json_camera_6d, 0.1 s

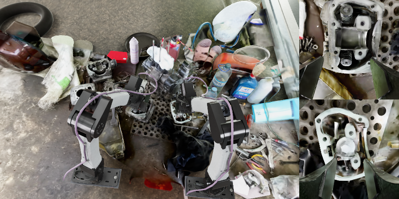R 189 58 1043, 1 2 100, 100 4 -2, 49. L -73 31 1019, 18 5 98, 93 33 -19, 87. Camera 1012, 2 -52 -85
{"right": {"position": [0.189, 0.058, 1.043], "rotation": [0.036, -0.999, 0.019, 0.999, 0.036, -0.015], "gripper": 0.049}, "left": {"position": [-0.073, 0.031, 1.019], "rotation": [0.335, -0.942, -0.012, 0.925, 0.332, -0.185], "gripper": 0.087}}

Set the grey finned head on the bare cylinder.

{"right": {"position": [0.185, 0.042, 1.054], "rotation": [0.046, -0.999, -0.007, 0.999, 0.046, -0.014], "gripper": 0.048}, "left": {"position": [-0.070, 0.027, 1.032], "rotation": [0.320, -0.947, -0.026, 0.932, 0.320, -0.173], "gripper": 0.087}}
